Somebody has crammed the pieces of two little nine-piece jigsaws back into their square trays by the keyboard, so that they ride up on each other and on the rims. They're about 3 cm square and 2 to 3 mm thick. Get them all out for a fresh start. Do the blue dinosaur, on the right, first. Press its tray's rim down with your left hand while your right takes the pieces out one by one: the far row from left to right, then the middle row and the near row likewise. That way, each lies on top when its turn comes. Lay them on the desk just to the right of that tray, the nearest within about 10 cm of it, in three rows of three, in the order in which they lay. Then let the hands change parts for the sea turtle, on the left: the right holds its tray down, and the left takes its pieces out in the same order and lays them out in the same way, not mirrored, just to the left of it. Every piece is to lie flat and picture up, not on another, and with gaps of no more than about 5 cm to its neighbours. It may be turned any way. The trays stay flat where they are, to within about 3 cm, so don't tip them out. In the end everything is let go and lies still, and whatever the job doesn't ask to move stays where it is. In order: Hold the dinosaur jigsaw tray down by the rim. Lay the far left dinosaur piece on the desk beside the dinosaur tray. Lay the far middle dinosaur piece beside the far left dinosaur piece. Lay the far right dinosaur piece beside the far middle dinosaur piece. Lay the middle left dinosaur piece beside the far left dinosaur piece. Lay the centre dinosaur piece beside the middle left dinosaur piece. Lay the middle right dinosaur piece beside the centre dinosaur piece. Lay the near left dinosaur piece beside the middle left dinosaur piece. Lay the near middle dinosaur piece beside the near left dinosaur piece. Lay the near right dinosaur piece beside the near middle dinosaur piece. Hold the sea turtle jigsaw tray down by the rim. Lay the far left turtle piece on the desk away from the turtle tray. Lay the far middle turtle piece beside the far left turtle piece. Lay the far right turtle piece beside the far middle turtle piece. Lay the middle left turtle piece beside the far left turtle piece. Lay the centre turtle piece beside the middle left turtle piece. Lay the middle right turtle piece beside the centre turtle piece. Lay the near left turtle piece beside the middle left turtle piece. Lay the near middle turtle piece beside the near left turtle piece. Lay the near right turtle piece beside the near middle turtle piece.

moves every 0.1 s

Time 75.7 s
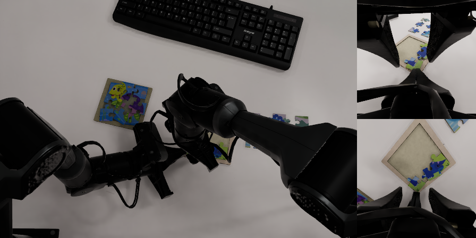C571 R503705307499600500556500417053 L500710305578553534540500408000

R503510499 L498504499
R504509499 L498503499
R504509499 L498503499
R504509499 L498504499
R503507499 L498504499
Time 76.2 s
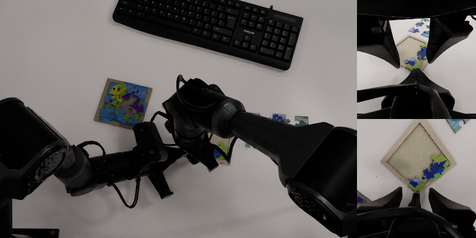C571 R503706307500600500556500417053 L500710305578553534540500408000

R503505498 L498504499
R501502499 L498503499
L498504499
L498504499
L498504499
L498503499
R500505499500497500500 L498504499
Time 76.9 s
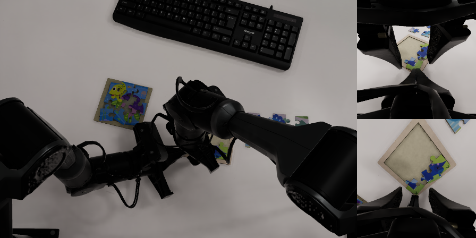C571 R504707307501600499557499418053 L500710305578553534540500408000

R499511499501495500500 L498504499
R500512499501495500500 L498504499
R500511499 L498504499
R501507499 L498503499
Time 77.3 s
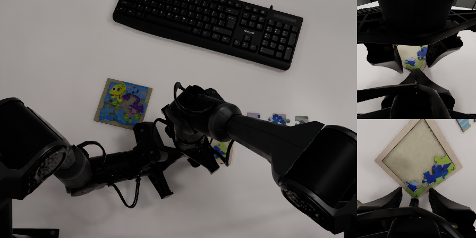C571 R504711307500600501561500420053 L500710305578553534540500408000

R501505499 L498503499
R501503499500500500495 L498504499
R502502499499500499495 L498504499
R502502498499500499495 L498504499
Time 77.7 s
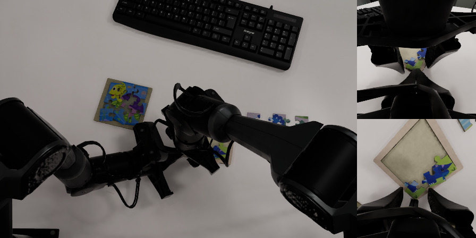C571 R504711307500600500561500421048 L500710305578553534540500408000

R502502499499500499495 L498504499
R501502499500500500495 L498503499
R501502499500500500495 L498503499
R502502499500500500495 L498504499
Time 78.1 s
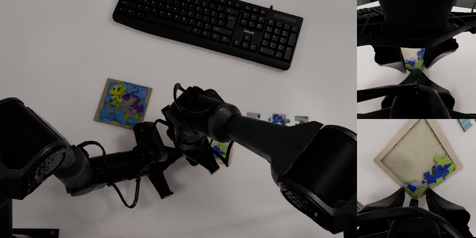C571 R504711307500600500561500421041 L500710305578553534540500408000

R502502499499500499495 L498504499
R502502499499500499495 L498503499
R502501499499500499495 L498503499
R501501499500500500495 L498504499
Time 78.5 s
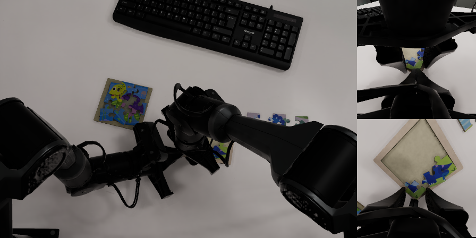C571 R504711307500600500561500421039 L500710305578553534540500408000

R499495501500501500509 L498504499
R497488502500502500500 L498503499
R498483502 L498503499
R497479502 L498504499
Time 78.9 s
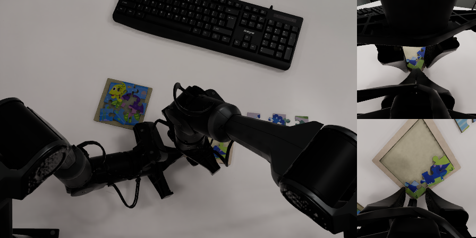C571 R504711306502600499561498421039 L500710305578553534540500408000

R496481503 L498504499
R495483505502502502500 L498503499
R494484506503502503500 L498504499
R494484506503502503500 L498504499
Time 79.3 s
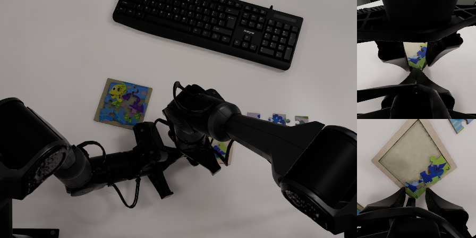C571 R505710306502600498560497420039 L500710305578553534540500408000

R494485505503501503500 L498503499
R494486505502501503500 L498503499
R494488505502501502500 L498504499
R494491504 L498504499
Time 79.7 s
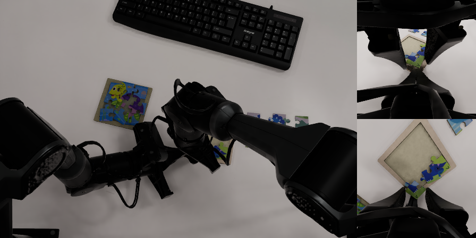C571 R504707307501600500560500420039 L500710305578553534540500408000

R496495502 L498504499
L498503499
R501501499 L498504499
R501501499 L498504499
R501501499 L498503499
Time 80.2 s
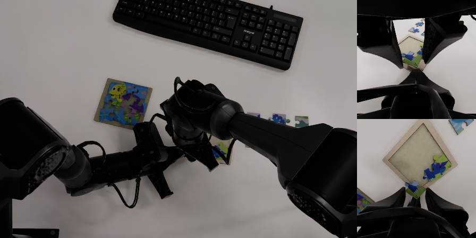C571 R503706307500600501559501420039 L500710305578553534540500408000

L498504499
L498504499
R511501497 L498504499
R522501494500501500500 L498504499
R534501490 L498503499
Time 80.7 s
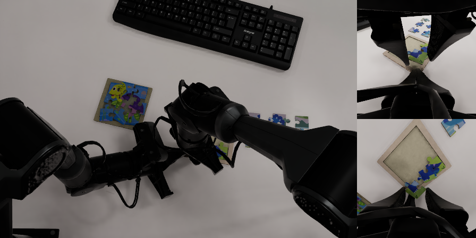C571 R507705305501600500559499419039 L500710305578553534540500408000

R541502490500502501500 L498503499
R536502493 L498504499
R535501494500502502500 L498504499
R537501492500502502500 L498503499
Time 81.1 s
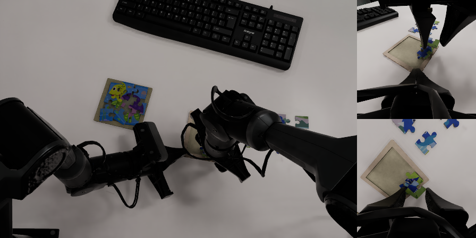C571 R520705302502600500558499418039 L500710305578553534540500408000

R533501492500502502500 L498504499
R535504491500502502500 L498504499
R536507490500503502500 L498504499
R532507491500503502500 L498503499
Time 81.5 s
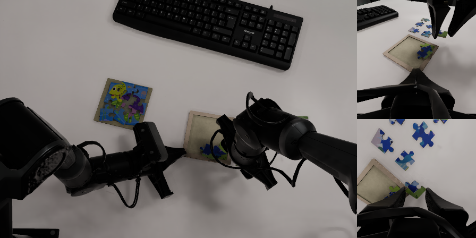C571 R532706298501600499556499417039 L500710305578553534540500408000

R522511494 L498503499
R514515496 L498504499
R509517497 L498504499
R507517497499502502500 L498504499
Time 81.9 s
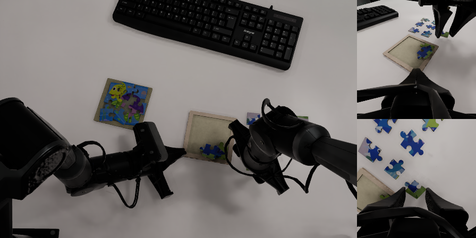C571 R536709297500600500555501417039 L500710305578553534540500408000

R505514497499502501500 L498503499
R504510497 L498503499
R501505498499501500514 L498504499
R499501499500500500512 L498504499
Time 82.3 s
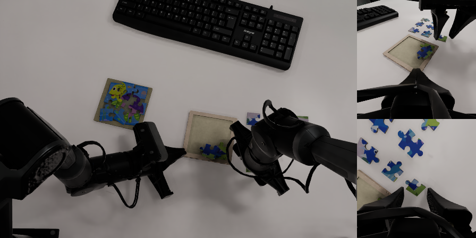C571 R537710297499600500555501416048 L500710305578553534540500408000

R500496499500501500505 L498504499
R499492499 L498504499
R489484503498503500500 L498503499
R478477507496505500500 L498504499
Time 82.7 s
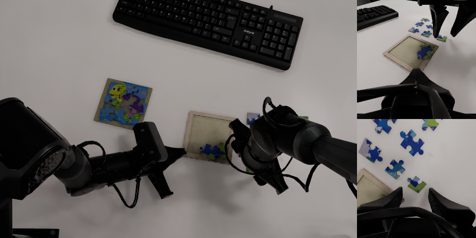C571 R535707298499600500554500416051 L500710305578553534540500408000

R467482509495508500500 L498504499
R463492508493509499500 L498503499
R464501506492510499500 L498504499
R474504503493508499500 L498504499
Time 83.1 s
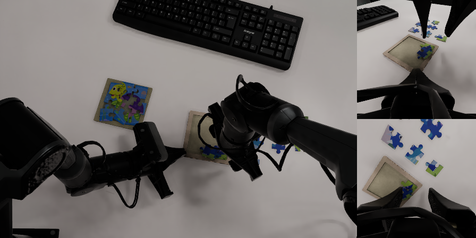C571 R523703303499600496547497412051 L500710305578553534540500408000

R478504501494507500500 L498504499
R481504501494506500500 L498503499
R481504501494506500500 L498503499
R484504501495505500500 L498504499
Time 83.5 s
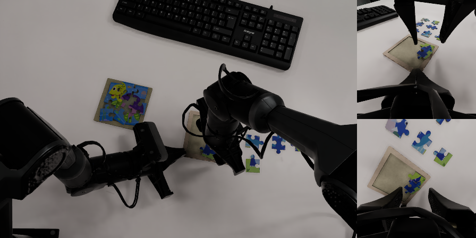C571 R517703305499600492542493409051 L500710305578553534540500408000

R487504499496504500500 L498504499
R489503499496504500500 L498503499
R494506498497502499500 L498503499
R498510497498500498500 L498504499
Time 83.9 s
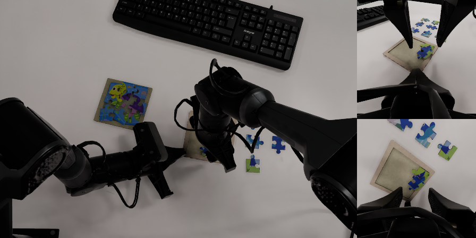C571 R514704306499599490540491409051 L500710305578553534540500408000

R500509497 L498504499
R500509498 L498504499
R500510499500499499500 L498504499
R500508499 L498504499
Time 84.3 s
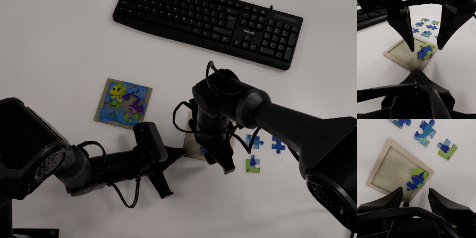C571 R514705305500599489540490409051 L500710305578553534540500408000

R500507500 L498503499
R501506500 L498503499
R501506500 L498504499
R501506500 L498504499
R501506500 L498504499
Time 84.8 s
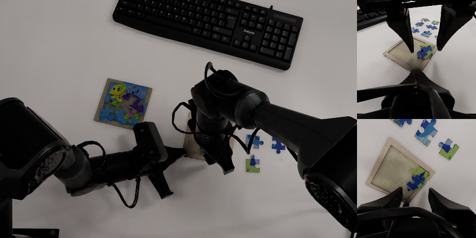C571 R513706305500599489541490409051 L500710305578553534540500408000

R501505500 L498503499
R502503499 L498503499
R502502499 L498504499
R502501499 L498504499
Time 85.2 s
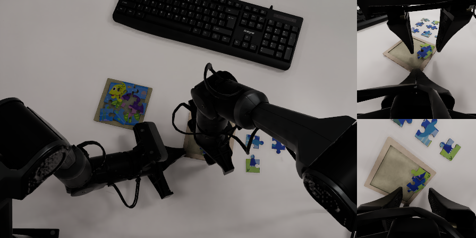C571 R514707305500599489541490409051 L500710305578553534540500408000

L498504499
L498503499
L498503499
R500506499 L498504499
R501512499500499499500 L498504499
R501513499 L498503499
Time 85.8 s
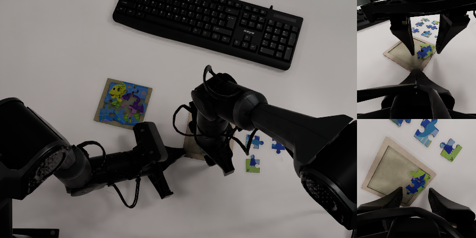C571 R514709305501599489541489409051 L500710305578553534540500408000

R501511499 L498503499
R500507499 L498504499
R500504499 L498504499
R500502499500499500495 L498503499
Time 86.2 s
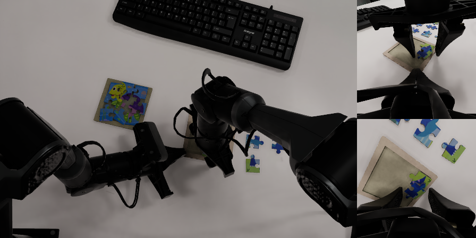C571 R514711305501599489541490409050 L500710305578553534540500408000

R500502499500499500495 L498504499
R500502498499499500495 L498504499
R501502497499500500495 L498504499
R501502497499500500495 L498504499
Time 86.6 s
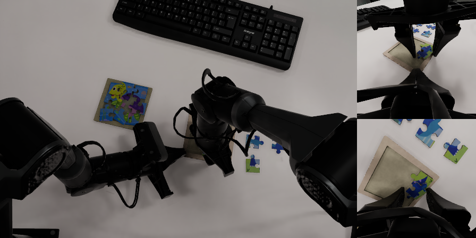C571 R514711305501599490541491409043 L500710305578553534540500408000

R501501497499500500495 L498504499
R501501497499500499495 L498503499
R501501497499500499495 L498503499
R501501497499500499495 L498504499
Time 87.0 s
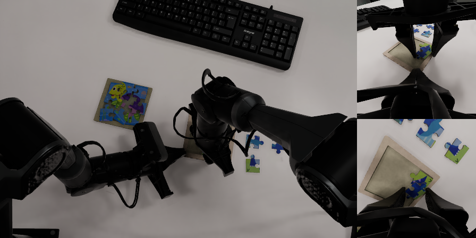C571 R514711305501600490541491409039 L500710305578553534540500408000

R501501497499500499495 L498504499
R500495499499500500509 L498504499
R498488501 L498504499
R498485501 L498503499
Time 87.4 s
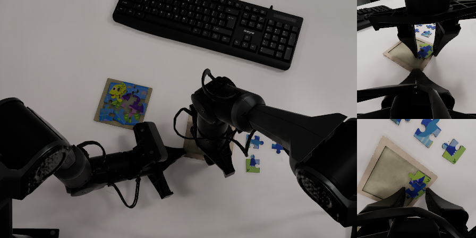C571 R515711304502599488541488410039 L500710305578553534540500408000

R497483502 L498503499
R493484507503500502500 L498504499
R492486510504500503500 L498504499
R491487510504500504500 L498503499
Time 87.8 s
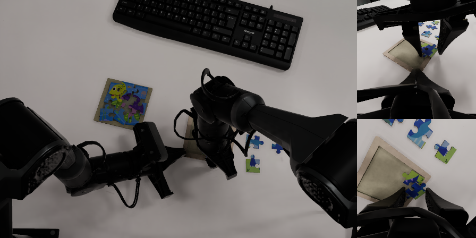C571 R516710302504599485542485410039 L500710305578553534540500408000

R492488511504501504500 L498504499
R492488511504501504500 L498504499
R492488511504501504500 L498504499
R493491509504500503500 L498504499
R496494505 L498504499
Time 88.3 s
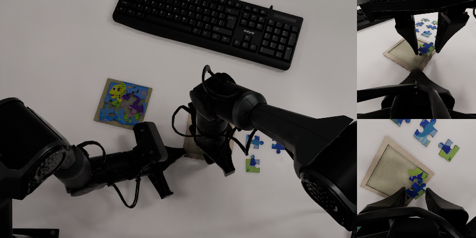C571 R514707304502599488542489410040 L500710305578553534540500408000

R498498503 L498504499
R499499502 L498504499
L498504499
L498504499
L498504499
R512500499501498501500 L498504499
R523500496501496502500 L498504499
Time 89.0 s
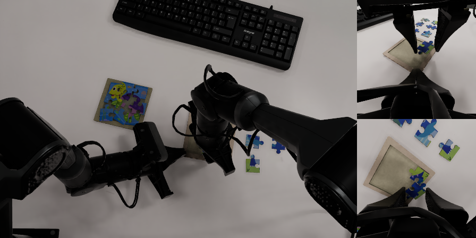C571 R515706304500600490543491410040 L500710305578553534540500408000

R536502493502493502500 L498504499
R544503491501492502500 L498504499
R540503491501492503500 L498504499
R540503491501492503500 L498504499
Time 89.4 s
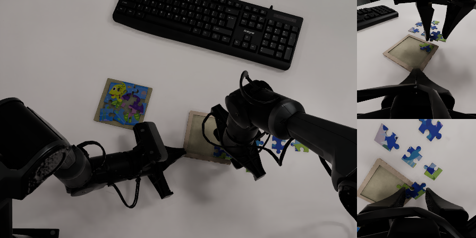C571 R528706302498600492550494413040 L500710305578553534540500408000

R541503491502492504500 L498504499
R538503491501493503500 L498504499
R539505490501493504500 L498504499
R539506489501492504500 L498504499
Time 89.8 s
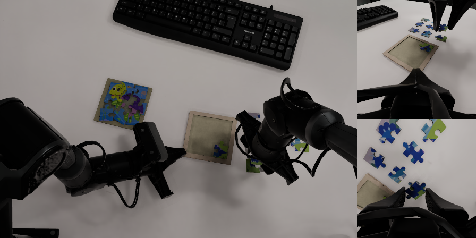C571 R541706299496600494557497418040 L500710305578553534540500408000

R536506489501493504500 L497504499
R527510491500494503500 L497504499
R520515493500496503500 L498504499
R512516493 L498503499
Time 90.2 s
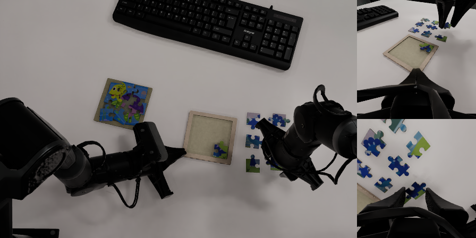C571 R550708297493600495562501422040 L500710305578553534540500408000

R507516493498501502500 L498503499
R504513493497502501500 L498504499
R503511493497502500500 L498504499
R501506494498500500514 L498504499
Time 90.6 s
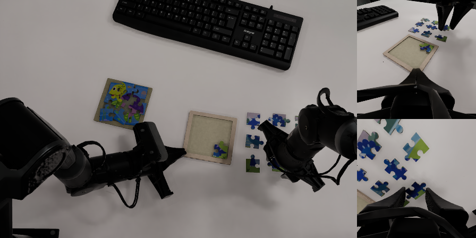C571 R551710297491600495562502422043 L500710305578553534540500408000

R500502496499499499507 L498504499
R500497495 L498503499
R500493496 L498504499
R490486499499501499507 L498504499
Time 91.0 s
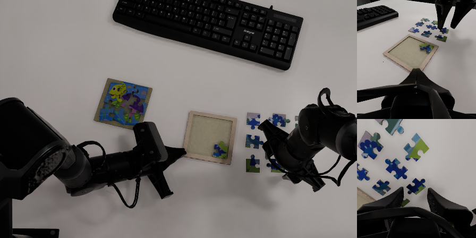C571 R550709297491600496562502421048 L500710305578553534540500408000

R479482501498501498507 L498503499
R468487504499503498500 L498504499
R463494505499504497500 L498504499
R465499504499504497500 L498503499
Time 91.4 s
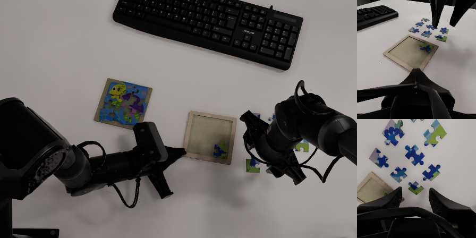C571 R539704301492600498560503420053 L500710305578553534540500408000

R465503504497504496500 L498504499
R466504503497504495500 L498504499
R469505503497503495500 L498503499
R480505500498502496500 L498504499
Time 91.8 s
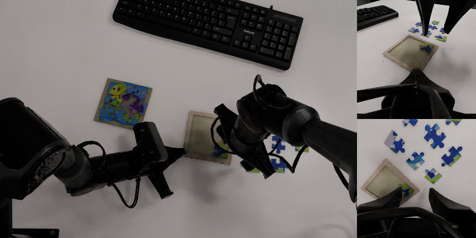C571 R527703304495600498557501418053 L500710305578553534540500408000

R485506500498502497500 L498504499
R487506499497502497500 L498504499
R487505500497502497500 L498504499
R489505499498501497500 L498504499
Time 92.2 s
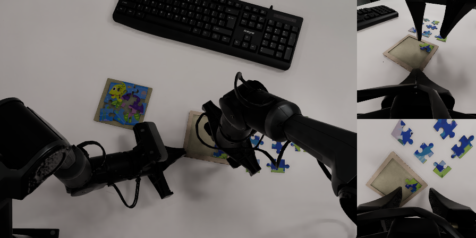C571 R522704305496600498555500416053 L500710305578553534540500408000

R492505498498501497500 L498503499
R494505498498500497500 L498503499
R498508497498499496500 L498504499
R502511497499498496500 L498504499
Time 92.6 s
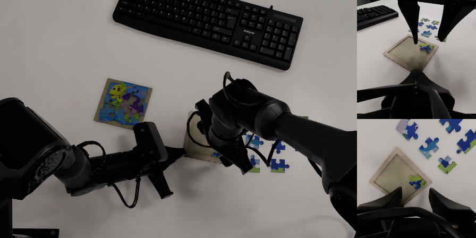C571 R519704305498600498555500416053 L500710305578553534540500408000

R504513497499497496500 L498503499
R504513497499497497500 L498504499
R503511497499498498500 L498504499
R503509497 L498503499
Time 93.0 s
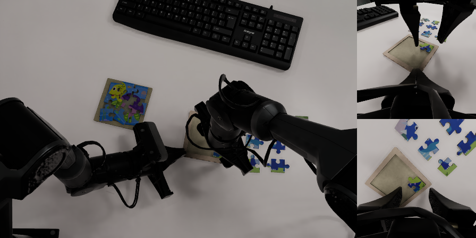C571 R519705305500600498556499417053 L500710305578553534540500408000

R503508497 L498504499
R504508496498499498500 L498504499
R504508496498499498500 L498503499
R504508496 L498504499
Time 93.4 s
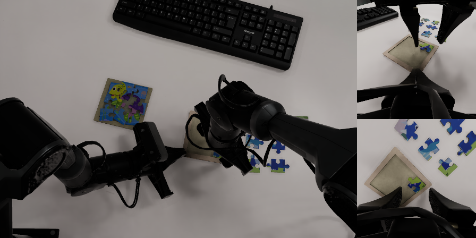C571 R519706305500600498556498417053 L500710305578553534540500408000

R503506497 L498504499
R502504497 L498504499
R501502498 L498503499
L498503499
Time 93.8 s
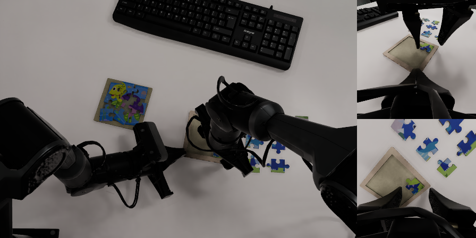C571 R520707305501600497556497417053 L500710305578553534540500408000

L498504499
L498504499
L498504499
R501505501498503502500 L498504499
R501511501496506505500 L498503499
R501512500496506504500 L498503499
R500510500497505503500 L498504499
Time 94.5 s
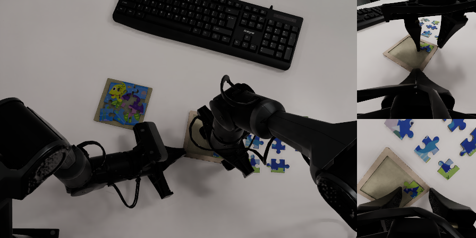C571 R520711304499600494555496417053 L500710305578553534540500408000

R499506500499503502500 L498504499
R500504499499503502500 L498503499
R500502499499503501495 L498503499
R501502498499503501495 L498504499
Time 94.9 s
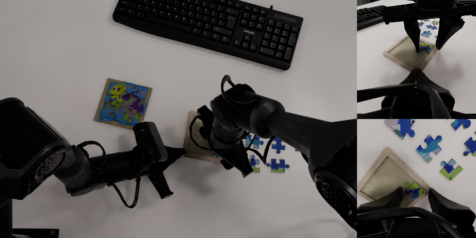C571 R520711305498600495555497416050 L500710305578553534540500408000

R501502497499502501495 L498504499
R501502498499502501495 L498503499
R501502497498502500495 L498504499
R501502498499502500495 L498504499
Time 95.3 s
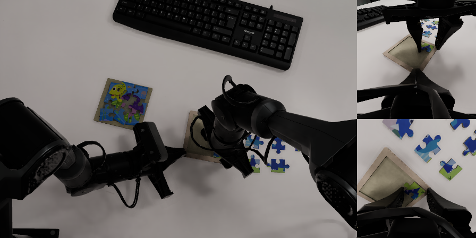C571 R520711304497600494554496416044 L500710305578553534540500408000

R501502499499502500495 L498503499
R501502499499501500495 L498503499
R500502499499501500495 L498504499
R501502499500501500495 L498504499
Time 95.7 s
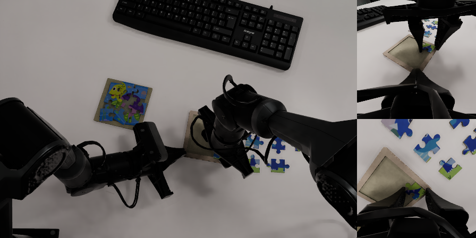C571 R520711304497600494553496416040 L500710305578553534540500408000

R501502499500501500495 L498503499
R501501499500501500495 L498503499
R499496500500499499509 L498504499
R496490501501497499500 L498504499
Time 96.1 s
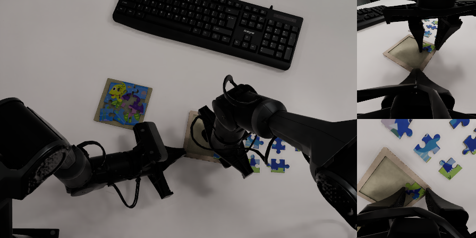C571 R520711304497600494553497416040 L500710305578553534540500408000

R497487501501497499500 L498503499
R497484503 L498504499
R497484503 L498504499
R497486504 L498504499
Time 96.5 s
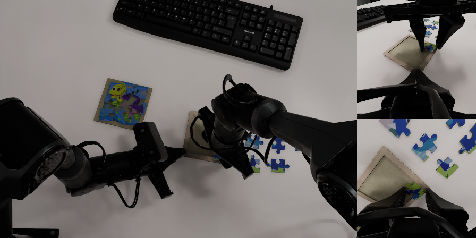C571 R521710303498600492554495416040 L500710305578553534540500408000

R496487506502498501500 L498504499
R495488506503498501500 L498503499
R495488506503498501500 L498503499
R495488506503499501500 L498504499
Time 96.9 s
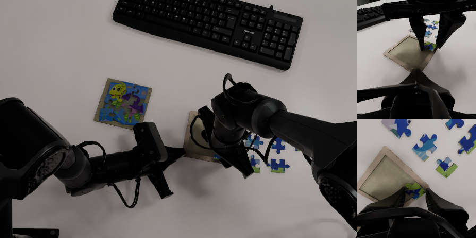C571 R520709304498600493554495416040 L500710305578553534540500408000

R496491505 L498504499
R498495503 L498504499
R499498501 L498504499
L498503499
